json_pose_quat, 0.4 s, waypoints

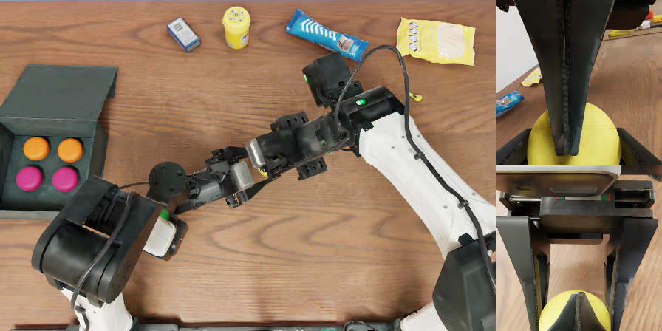R 294 -6 169, -6 65 -75, 91 35 23, 0. L 299 -9 141, 36 -93 -2, -91 -35 -24, 49. Camera 31 31 906, 33 -1 -94, -1 -100 1
{"right": {"position": [0.294, -0.006, 0.169], "rotation": [0.211, -0.497, -0.794, -0.280], "gripper": 0.000}, "left": {"position": [0.299, -0.009, 0.141], "rotation": [0.324, 0.536, -0.469, 0.622], "gripper": 0.049}}

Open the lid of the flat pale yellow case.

{"right": {"position": [0.299, -0.022, 0.159], "rotation": [0.233, -0.492, -0.790, -0.283]}, "left": {"position": [0.299, -0.010, 0.144], "rotation": [0.322, 0.531, -0.473, 0.625], "gripper": 0.038}}
